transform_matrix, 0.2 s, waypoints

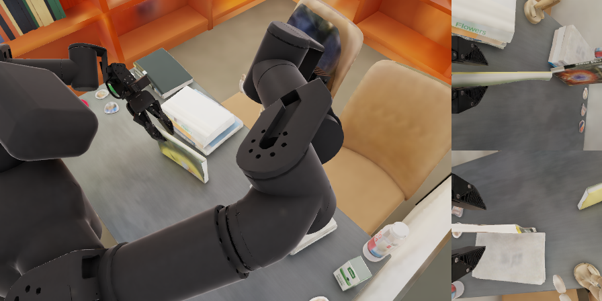R 470 -166 301, -17 -9 -98, 97 -20 -15, 54. L 354 203 123, 13 -74 -66, -98 -18 1, 30. Camera 90 -401 981, 36 42 -83, 76 -65 0
right matrix: 0.179 0.969 -0.171 0.470 0.977 -0.196 -0.090 -0.166 -0.120 -0.151 -0.981 0.301; gripper: 0.054
left matrix: 0.128 -0.984 0.127 0.354 -0.646 -0.180 -0.742 0.203 0.753 0.013 -0.658 0.123; gripper: 0.030

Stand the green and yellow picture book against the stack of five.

right matrix: 0.176 0.969 -0.173 0.470 0.977 -0.194 -0.092 -0.166 -0.122 -0.153 -0.981 0.300; gripper: 0.055
left matrix: 0.123 -0.981 0.151 0.350 -0.511 -0.193 -0.837 0.216 0.851 0.026 -0.525 0.110; gripper: 0.031
